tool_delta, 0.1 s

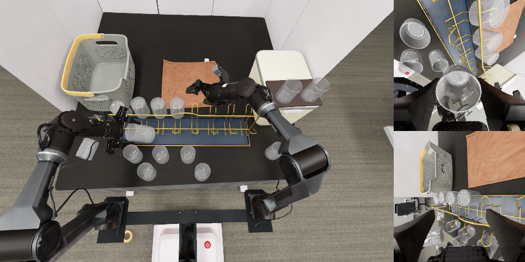R 30 584 410, -69 65 33, 69 73 1, 98. L -207 603 256, 49 83 28, 31 -46 83, 65. Camera 850, 4 92 40, 100 -4 0

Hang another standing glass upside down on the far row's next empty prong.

R497508482506500517501 L470536501488486498489
